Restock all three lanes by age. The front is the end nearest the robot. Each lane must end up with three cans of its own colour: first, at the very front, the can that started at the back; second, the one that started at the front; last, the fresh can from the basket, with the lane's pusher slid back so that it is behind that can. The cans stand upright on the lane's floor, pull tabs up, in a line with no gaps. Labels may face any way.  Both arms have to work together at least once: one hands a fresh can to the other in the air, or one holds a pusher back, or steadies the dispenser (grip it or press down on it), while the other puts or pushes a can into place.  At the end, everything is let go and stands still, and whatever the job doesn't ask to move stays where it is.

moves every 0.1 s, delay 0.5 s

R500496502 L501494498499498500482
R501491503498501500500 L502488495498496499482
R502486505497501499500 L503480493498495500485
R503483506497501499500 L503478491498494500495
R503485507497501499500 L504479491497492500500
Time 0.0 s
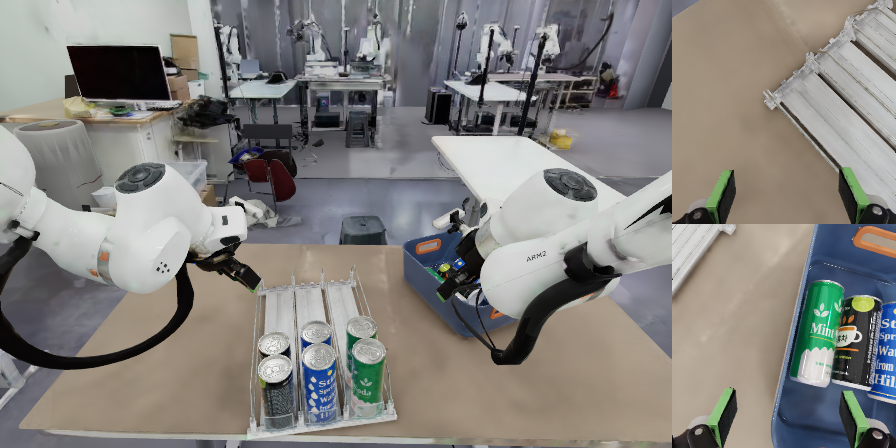C528 R565619405484587547581485556081e608507282 L451618411518586548584512447081e404508288

R503487507496502499500 L504480490496492499500
R503489508496502499500 L504483489496492499500
R503492509496502498500 L505487488497492499500
R504498511495502498500 L507492486496489499500
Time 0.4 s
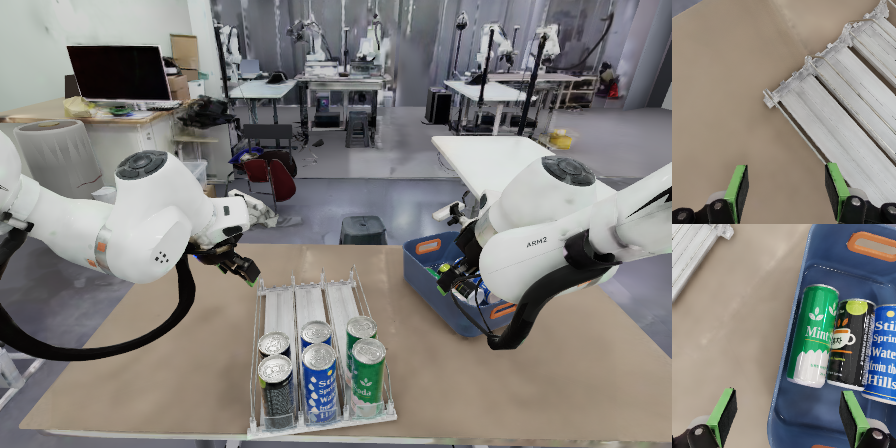C528 R565614407484588545582486555081e608507281 L453612409516587547588510453063e403508283

R504500513494502498500 L508494484495487498500
R504501517493503498500 L510495479494485498500
R505501519491504498500 L512496475493482498500
R506501523490504497500 L514496471491479498500
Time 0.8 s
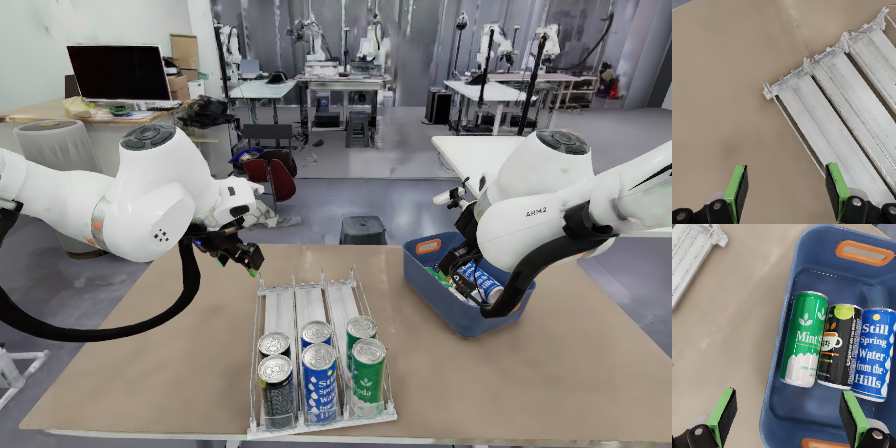C528 R566609409487590541583488554081e608507282 L455605404512589544593506463063e403509275

R507501524489504497500 L515495471490477497500
R507501525489505497500 L516496469490475497500
R507501525489505497500 L516497468490475497500
R507501525489504496500 L517497468489475497500
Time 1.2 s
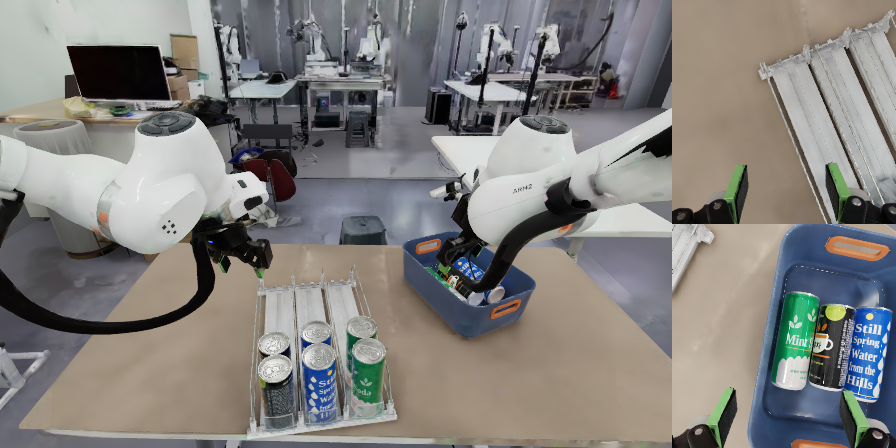C528 R567610414490594533585491552081e607507288 L458604398507592539598501481063e405510271

R507501525489504496500 L516496469489475496500
R506500524489505497500 L516497471490476497500
R506500523489505497500 L516498471491478497500
R506500520491504497500 L514498475492481497500
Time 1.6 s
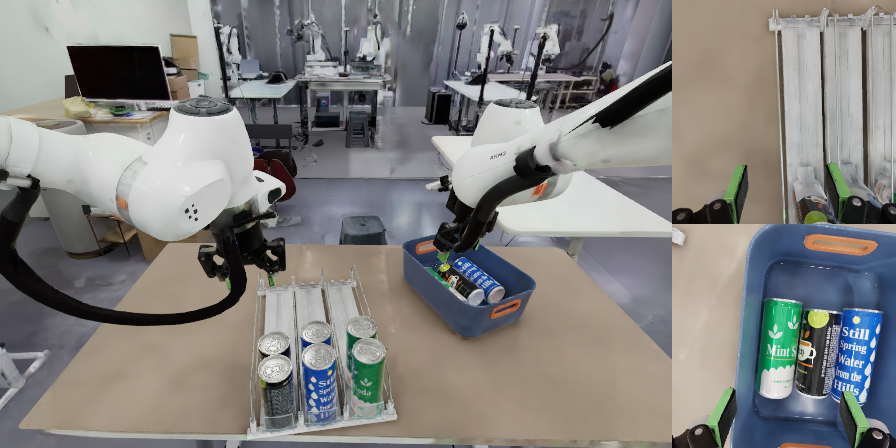C528 R570611425496598517588496547081e604510304 L466603383499597525598496521063e407512267

R505500519492503498500 L512498478493484497500
R504500513494502498500 L509498483494487498500
R503499511495502499500 L507498486496490499500
R501499505 L504498493498495500500
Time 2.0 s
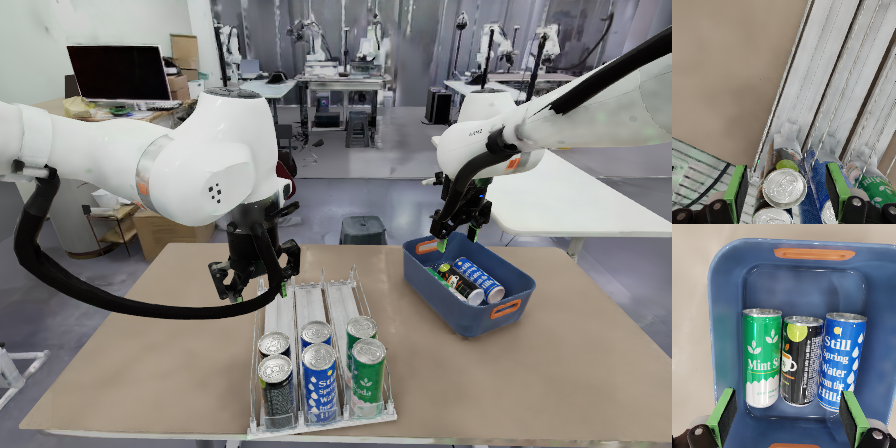C528 R573612434501600502591499541081e601515319 L472602370497600509584497554063e409512265

R501499502 L501499497
hold
hold
hold
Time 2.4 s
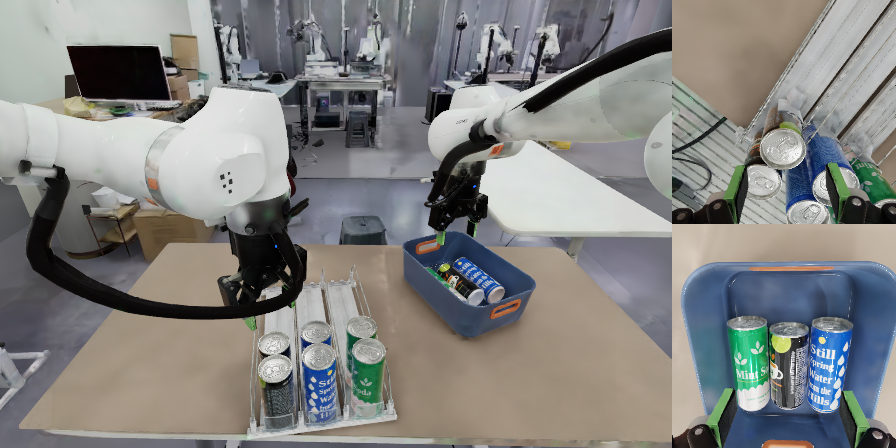C528 R575612440503600493592500539081e600520329 L476601363499600501573500568063e410512265

hold
R497510505501500501500 L500506500
R495520511503500501500 L500512500
R492532519505499502500 L501519500
R491535520505499502500 L502520500
R492532516504499501500 L502520500
R494529512503499501500 L501519500
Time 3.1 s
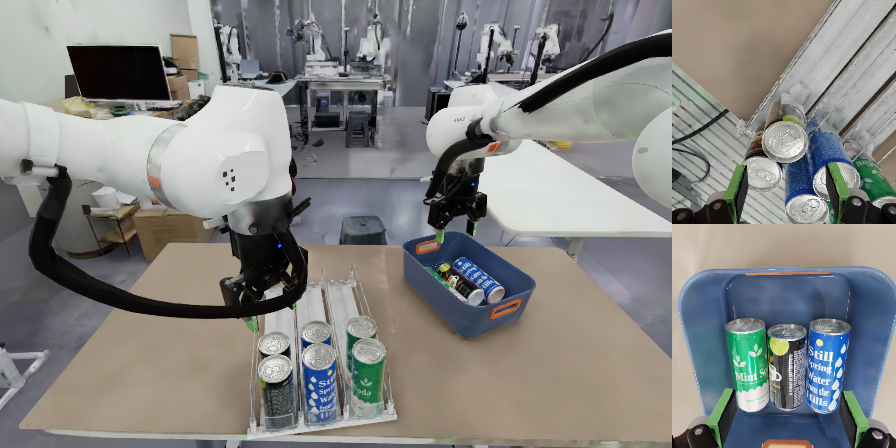C528 R575613441503600492593500538081e599523332 L477601362499600500571501570063e410512265

R497524506 L501517500
R500522502 L501515501
R500519500 L502514501
R500518501 L502515501
